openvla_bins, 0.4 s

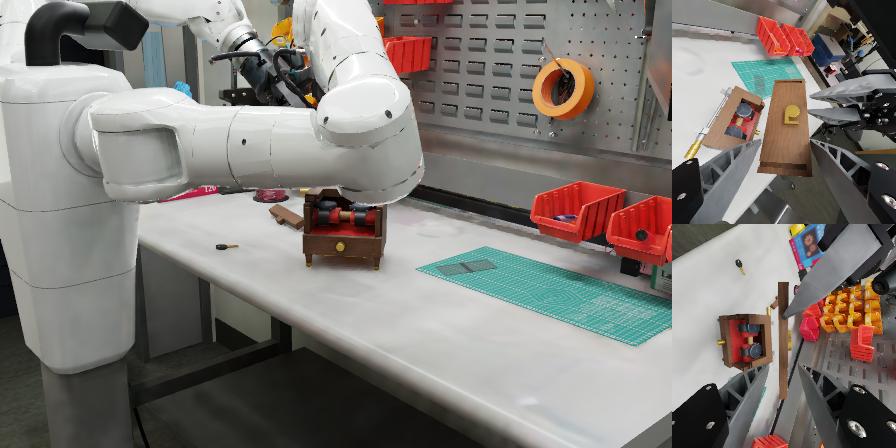R 14 -182 1273, 5 35 93, 12 -93 34, 35. L -59 -182 1323, 61 76 -22, 0 -28 -96, 59. Camera 471, 0 -96 -28

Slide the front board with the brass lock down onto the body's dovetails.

128 131 136 128 128 128 110 128 128 128 128 128 128 54
